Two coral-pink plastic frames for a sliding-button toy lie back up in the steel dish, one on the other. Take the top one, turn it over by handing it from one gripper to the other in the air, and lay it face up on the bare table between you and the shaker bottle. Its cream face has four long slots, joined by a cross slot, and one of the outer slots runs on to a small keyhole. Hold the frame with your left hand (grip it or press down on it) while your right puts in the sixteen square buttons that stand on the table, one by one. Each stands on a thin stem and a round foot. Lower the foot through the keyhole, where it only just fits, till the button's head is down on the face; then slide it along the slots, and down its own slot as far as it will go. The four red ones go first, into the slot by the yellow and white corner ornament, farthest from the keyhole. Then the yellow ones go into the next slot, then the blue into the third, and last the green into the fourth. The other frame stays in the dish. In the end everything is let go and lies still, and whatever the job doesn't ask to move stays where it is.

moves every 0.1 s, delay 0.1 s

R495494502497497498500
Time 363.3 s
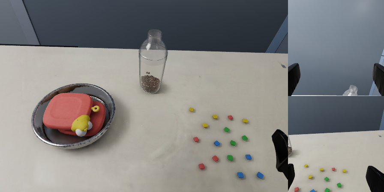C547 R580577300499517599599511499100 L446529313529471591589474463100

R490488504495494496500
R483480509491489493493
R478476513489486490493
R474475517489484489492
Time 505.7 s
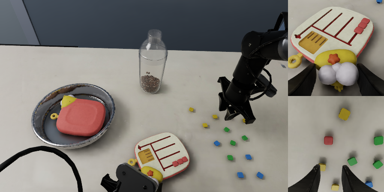C547 R572619344500600500518500402028 L510625295544554571585501447055

R515505505499502500500
R514505504
R512505504
R507504503
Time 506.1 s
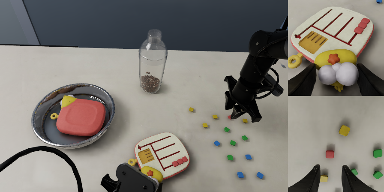C547 R576620345500600500516501401028 L510625295544554571585501447055

R504507502
R501510501
R501512501
R500513501
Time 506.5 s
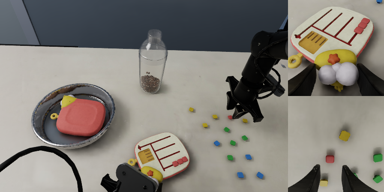C547 R577621345500600499517499401028 L510625295544554572585501447055

R500512502
R500510501
R500508501
R500507500
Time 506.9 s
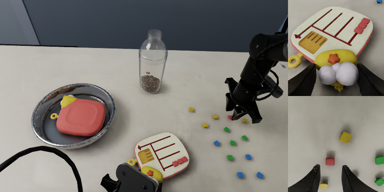C547 R577622346500600500517500401028 L510625295544554572585501447055

R500507500
R500507500
R500505500
R500503500
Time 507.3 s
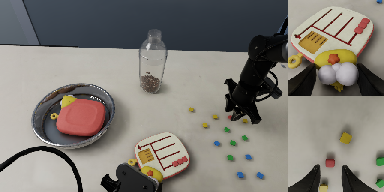C547 R577624345500600499517499401028 L510625295544554572585501447055

hold
hold
hold
hold
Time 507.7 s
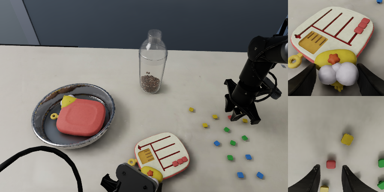C547 R577624346500600499516499401028 L510625295544554572585501447055

R501503500
R502507501
R501506501
R500503501
R500501500501500500472
R500500500501500500472
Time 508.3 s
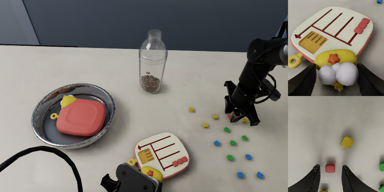C547 R578626346500600499516499401015 L510625295544554572585501447055

R500499500500500500486
R500499500500500500488
R500499500500500500488
R500499500500500500488
R493491500
R487482500501499501490
R474482500502497502490
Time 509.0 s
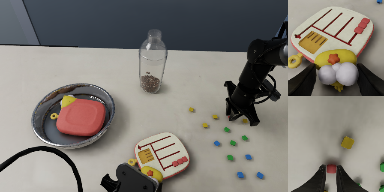C547 R577626345500600499516499401013 L510625295544554572585501447055

R461483500503496503490
R456487501503497504490
R453490498503497504490
R453491495503497504490
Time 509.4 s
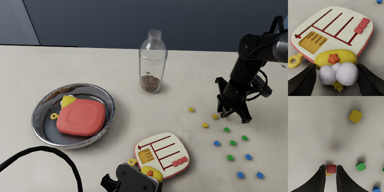C547 R566622345497600501521502402013 L510625295544554572585501447055

R453491495504497504490
R452490494504497504490
R452490493504497505490
R452490491504497505490
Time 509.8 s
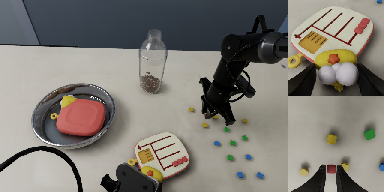C547 R552621343495600503527505404013 L510625295544554572585501447055

R452491488504498505490
R452491487504498505490
R452491486503498505490
R466492491502499504490
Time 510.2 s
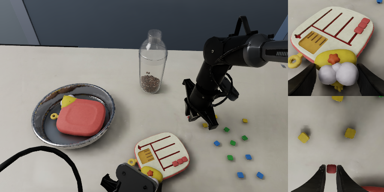C547 R538619338491599506530509405013 L510625295544554572585501447055

R467493488503499503490
R464493485503498504490
R458493482503497504490
R455494479503497504490
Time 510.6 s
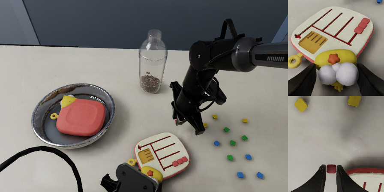C547 R528619334488599507533511406013 L510625295544554572585501447055

R456495477503498505490
R459495476503498505490
R462495477503498505490
R466495478503498504490
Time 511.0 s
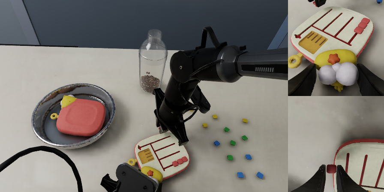C547 R518619327485598509536514408013 L510625295544554572585501447055

R470496481502499504490
R474496484502500503490
R481495488502500503490
R484496490
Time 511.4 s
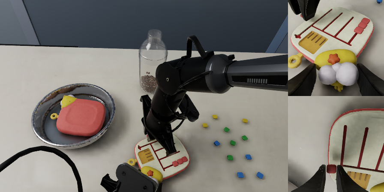C547 R509619321483598511538517409013 L510625295544554572585501447055

R486497491
R487498492
R488498492
R489498493
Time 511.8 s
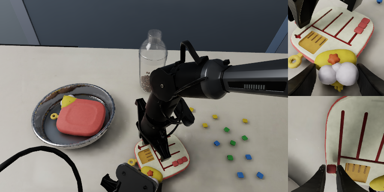C547 R506619318482598511538518409013 L510625295544554572585501447055

R489499492
R489499493
R491499494
R494499496
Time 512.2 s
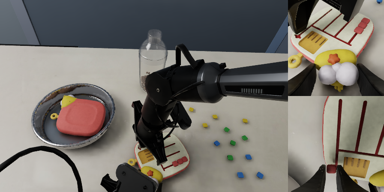C547 R504619316482598512538518409013 L510625295544554572585501447055

R496499498
R496499498
R496498499
R496498499
R497499499
R497499499
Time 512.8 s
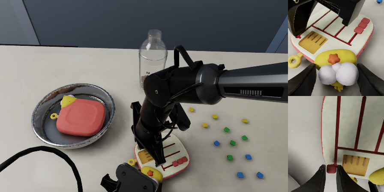C547 R504619316482598512537518409013 L510625295544554572585501447055

R498499500
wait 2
R499500500
R498501499
R498502499
R499504499
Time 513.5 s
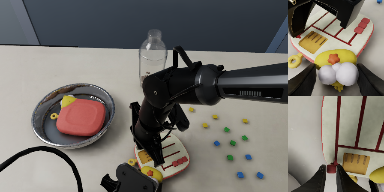C547 R503619316481597512537519409013 L510625295544554572585501448055

R500505498
R501506498
R504506495
R506505494
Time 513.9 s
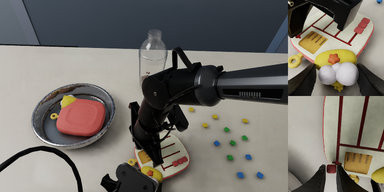C547 R502620316480597513537520409013 L510625295544554572585501448055

R507505493
R506503494
R505501495
R505501495
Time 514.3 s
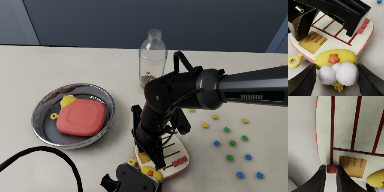C547 R504621315481597513537520409013 L510625295544554572585501447055

R505503495
R504504495
R503504496493499494490
R503505496488499488490
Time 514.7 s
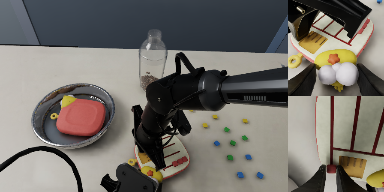C547 R504621315480597513536520409013 L510625295544554572585501447055

R503505497485499484490
R506505499484499482490
R508505500489499487490
R509506501494500492490
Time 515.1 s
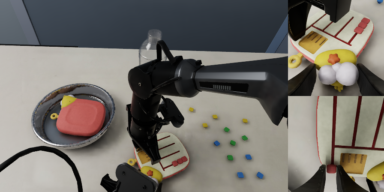C547 R503621315495600498539500408013 L510625295544554572585501448055

R510505501497500496490
R509503502498500497490
R509503502498500497490
R509503501498500497490
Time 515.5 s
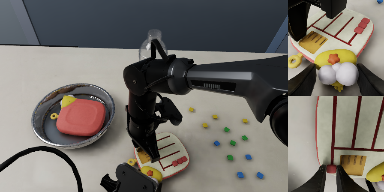C547 R503622315496600497539499408013 L510625295544554572585501448055

R508503501
R507503501
R507503501
R507503501
R506503500
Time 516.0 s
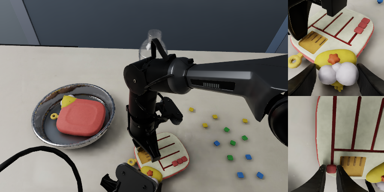C547 R504622315497600497539498408013 L510625295544554572585501448055

R505503500
R504502500
R503502500
R502502499
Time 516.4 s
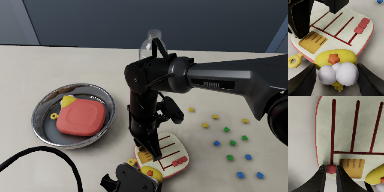C547 R505622316498600496539497408013 L510625295544554572585501448055

R501502499
R501502499
R501502499
R501502499
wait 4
R504500501
R506499502
R511498503
R515497505
R517497505
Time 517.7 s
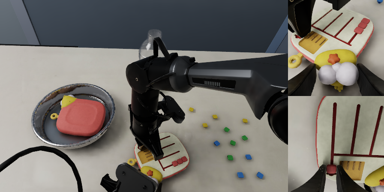C547 R506622316498600496540497408013 L510625295544554572585501448055

R516497504
R513497503
R511496502
R510496500
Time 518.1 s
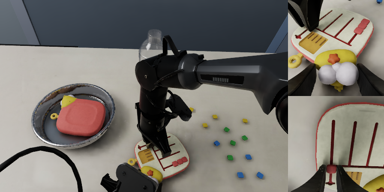C547 R511622318499600495540496408013 L510625295544554572585501447055

R509496500
R508496500
R509496499
R506496497
